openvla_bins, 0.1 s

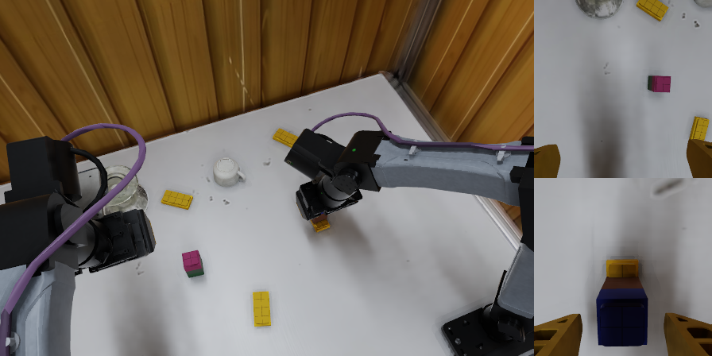R 110 49 822, -10 28 96, 92 -33 19, 49. L -223 97 575, -5 20 98, 95 -29 11, 74. Camera 803, 0 -52 -85

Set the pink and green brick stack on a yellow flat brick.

135 121 117 125 130 139 135 141 129 146 120 132 131 155
